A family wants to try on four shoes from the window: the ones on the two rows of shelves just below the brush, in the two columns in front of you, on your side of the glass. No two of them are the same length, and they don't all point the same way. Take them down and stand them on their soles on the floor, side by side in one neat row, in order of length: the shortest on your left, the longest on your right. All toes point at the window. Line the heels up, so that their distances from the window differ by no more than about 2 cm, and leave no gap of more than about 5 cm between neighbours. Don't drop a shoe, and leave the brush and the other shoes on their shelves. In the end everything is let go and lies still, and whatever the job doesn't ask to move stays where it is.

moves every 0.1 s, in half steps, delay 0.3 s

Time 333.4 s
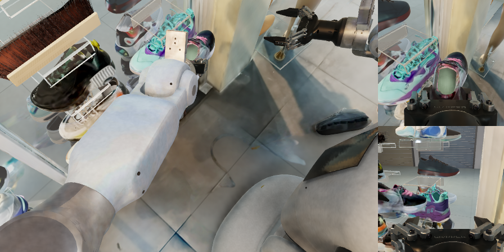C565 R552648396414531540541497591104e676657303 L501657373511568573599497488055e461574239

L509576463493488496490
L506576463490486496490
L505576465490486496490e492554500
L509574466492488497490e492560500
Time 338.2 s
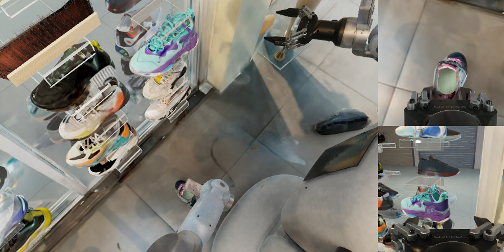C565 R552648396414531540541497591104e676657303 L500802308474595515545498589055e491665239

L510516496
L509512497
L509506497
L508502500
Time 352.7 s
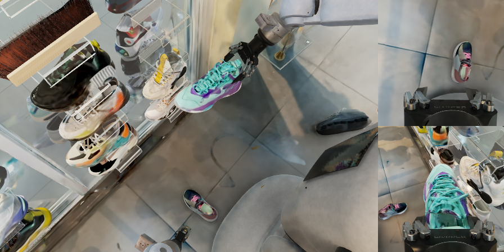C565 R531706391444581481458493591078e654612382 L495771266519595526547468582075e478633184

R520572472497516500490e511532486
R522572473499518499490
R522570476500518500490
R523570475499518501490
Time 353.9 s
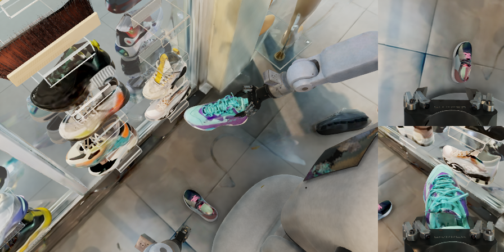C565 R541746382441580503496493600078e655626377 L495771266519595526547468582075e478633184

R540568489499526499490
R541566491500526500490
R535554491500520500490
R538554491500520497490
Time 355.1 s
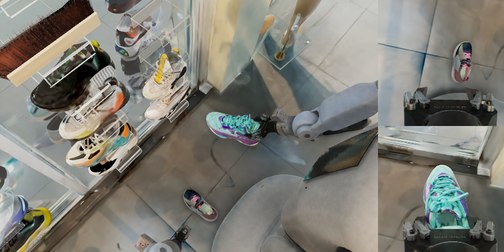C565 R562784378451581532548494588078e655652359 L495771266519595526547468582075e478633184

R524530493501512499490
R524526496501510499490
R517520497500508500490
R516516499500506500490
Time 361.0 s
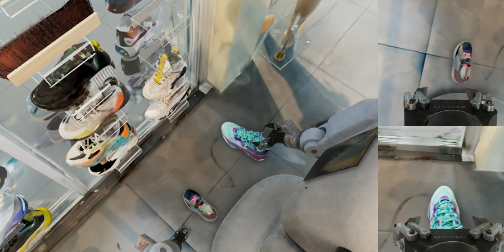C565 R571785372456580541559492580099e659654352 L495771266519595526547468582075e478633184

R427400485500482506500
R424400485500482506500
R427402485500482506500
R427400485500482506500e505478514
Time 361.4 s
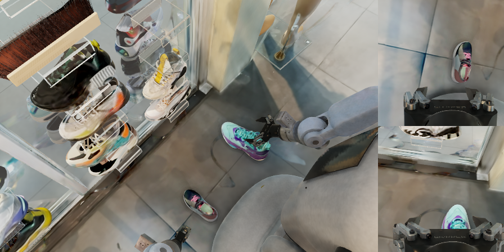C565 R560769369450579535550494586099e663648356 L495771266519595526547468582075e478633184

R428400484500482506500e504482510
R430400482500482506500
R431402484500482506500
R428400486501482507500
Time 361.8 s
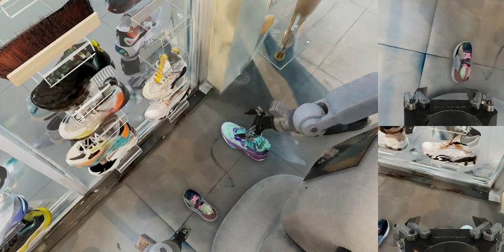C565 R544747366443578527537495593099e663641362 L495771266519595526547468582075e478633184

R429400485501482504500
R429400485501482504500
R427398488501482507500
R431402486500482506500
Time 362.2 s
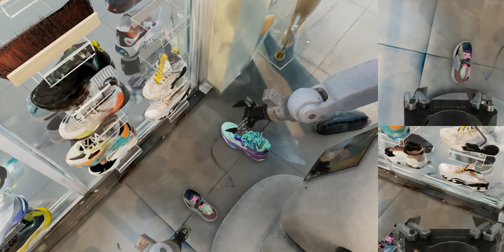C565 R531729363439576520525495597099e661638366 L495771266519595526547468582075e478633184

R431400486500482506500
R427398485501482507500
R428400486501482507500
R428400486500482506500e441474546
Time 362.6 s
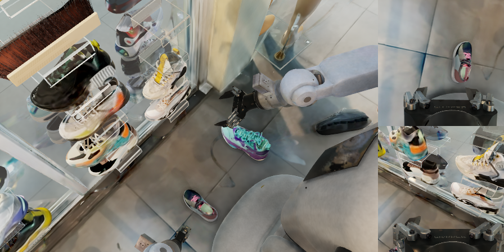C565 R520713360435575513514496599099e657637370 L495771266519595526547468582075e478633184

R429400488501482504500e431440564
R432400493504480504500
R435404494504482504500
R434406495504484504500
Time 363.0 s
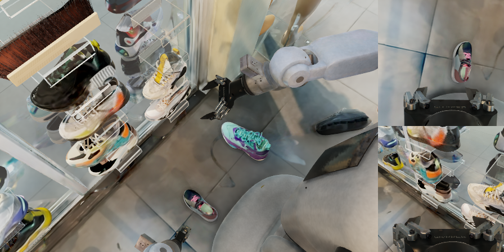C565 R505691356431573502500497600099e646635377 L495771266519595526547468582075e478633184

R432404491504482504500
R432404493504482504500
R434404495501482504500
R432406493501482504500
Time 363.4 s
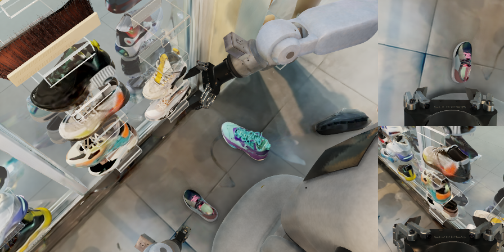C565 R492672353430571494487496599099e632619388 L495771266519595526547468582075e478633184

R432406496504484504500e436406512
R432406493503484503500e436406506
R432404496503484503500
R432406499501484504500
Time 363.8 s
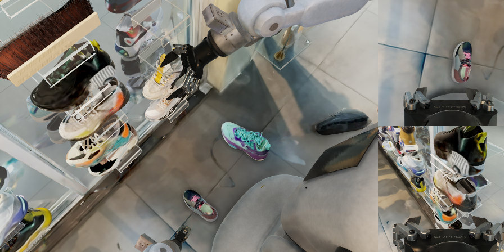C565 R479653350429569484474495596099e619603393 L495771266519595526547468582075e478633184

R441416499501486504500
R446426502503488503500e453438487
R467458504501494501500e472458491
R486484508
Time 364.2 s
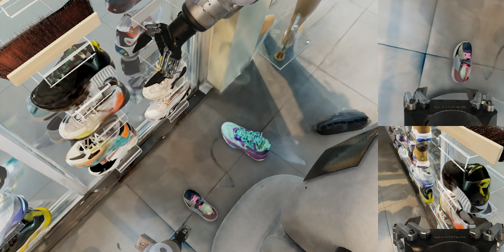C565 R466634347430567475461494592099e607588393 L495771266519595526547468582075e478633184

R500506503
hold
hold
hold
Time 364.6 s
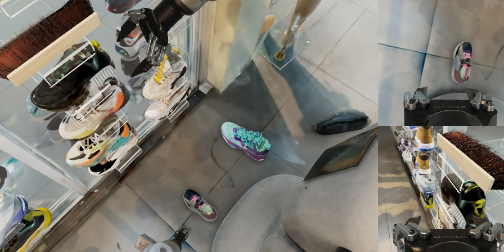C565 R461627347431567473458493590099e602581391 L495771266519595526547468582075e478633184

R479502515
R459504532
R444508546
R440510550e452472485
R459506535e468462484
R461510526
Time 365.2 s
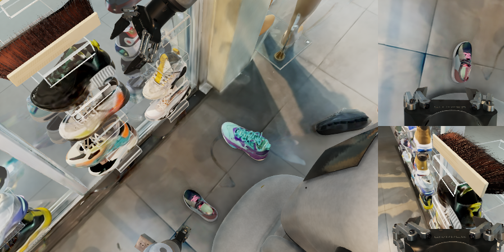C565 R456627350431567472457493590099e598580390 L495771266519595526547468582075e478633184

R453518515
R467520507
R475522503e475478486
R473522495e472474483
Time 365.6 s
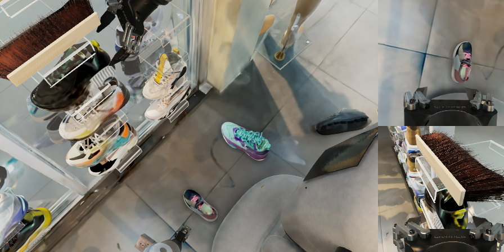C565 R448629356431567473458493590099e591576388 L495771266519595526547468582075e478633184

R475524494
R484514501
R487512498
R486514497e483482488
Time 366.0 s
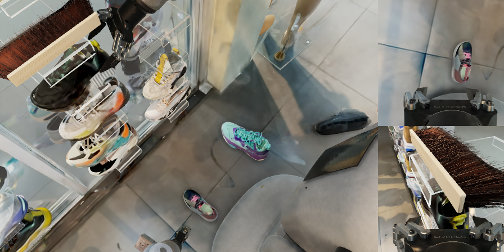C565 R440634355431567472457494590099e584574385 L495771266519595526547468582075e478633184

R487514496e482478484
R490510501
R490506501
R493504498501502501460
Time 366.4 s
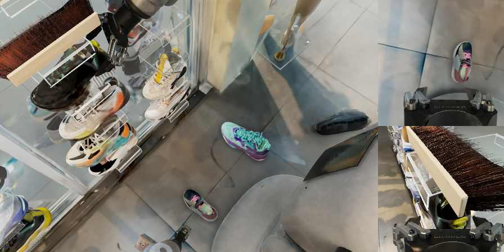C565 R438637354431567472458494590099e580573384 L495771266519595526547468582075e478633184

R497502500500502500460e496492496
R500502497500500500460e499490496
R501502496501498499460
R500502497500500500460
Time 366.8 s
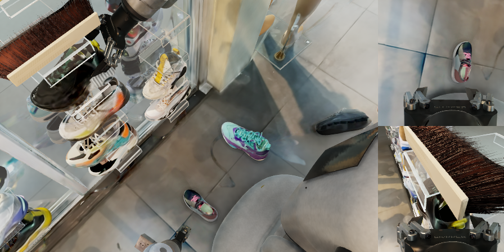C565 R436638354430567474459493591082e579572382 L495771266519595526547468582075e478633184

R501502496500500500460
R501502496500500500460
R500496497
R500490497
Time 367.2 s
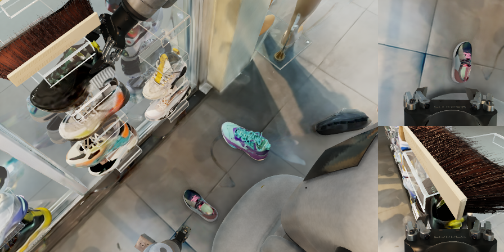C565 R436637354430567474459493591071e578571382 L495771266519595526547468582075e478633184

R500490497
R500492497
R499492499
R499492499
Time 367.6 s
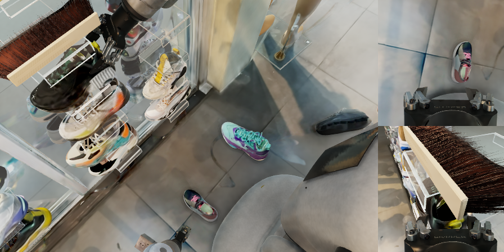C565 R436637354430567474459493591071e579571382 L495771266519595526547468582075e478633184

R499492499
R499492499
R499492501
R497492503
R497494503
R497496503
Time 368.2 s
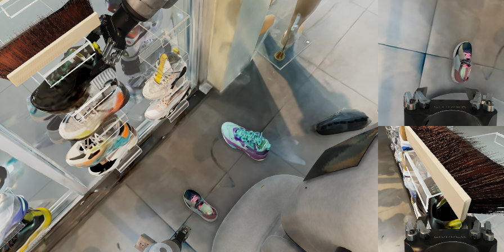C565 R437637353431567474459493591071e579570382 L495771266519595526547468582075e478633184

R497496503
R499496501
hold
hold
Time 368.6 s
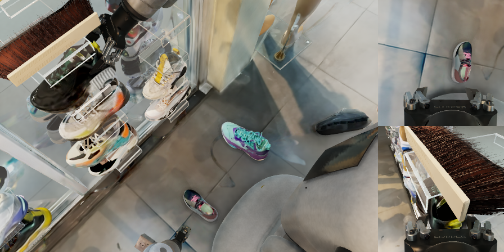C565 R436637354431567474459493591071e579570382 L495771266519595526547468582075e478633184

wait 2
R521496507
R541492516
R556490526
R563490525
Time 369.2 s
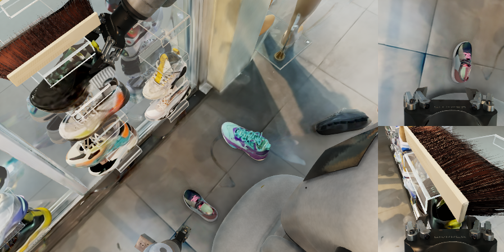C565 R436637354430567474459493591071e579570382 L495771266519595526547468582075e478633184

R569492508
R571494492e564478508
R567502468e554478504
R560504456
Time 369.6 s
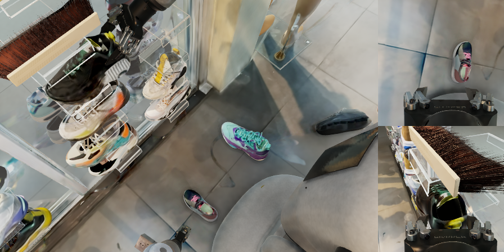C565 R448633358430566474459493591071e590568385 L495771266519595526547468582075e478633184

R559506448
R559506448
R557508450
R559512448
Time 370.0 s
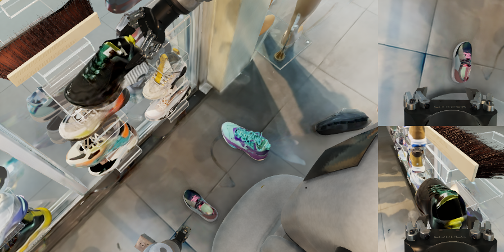C565 R460632353430566474459493591071e601565387 L495771266519595526547468582075e478633184

R559526454499504496490
R556538460499508493490e527494499
R548554470500510492490e513498499
R540562478499510493490
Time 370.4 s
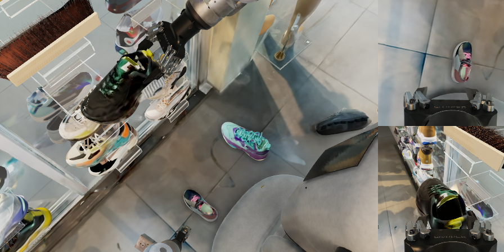C565 R469633345430566474459493591071e609565388 L495771266519595526547468582075e478633184

R534570486497512491490
R533578491496514490490
R530576493496514490490
R528578492496514490490
